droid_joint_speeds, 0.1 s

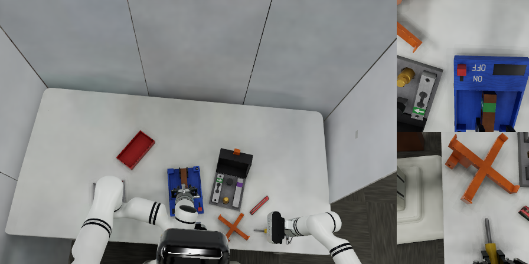R joints 1 78 -115 -96 -112 -68 106, 197 -281 20, 1 29 -96, 100 -2 1, 15. L joints -65 -115 146 96 152 98 -109, 318 39 105, 46 7 -88, -14 99 0, 35. Camera 53 -22 1323, 37 2 -93, 6 -100 0

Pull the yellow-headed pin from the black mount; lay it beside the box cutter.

[0.00, 0.00, 0.01, -0.01, 0.00, 0.01, 0.00, 0.51, 0.02, -0.01, 0.01, 0.00, 0.02, 0.00, 0.01, 0.43]
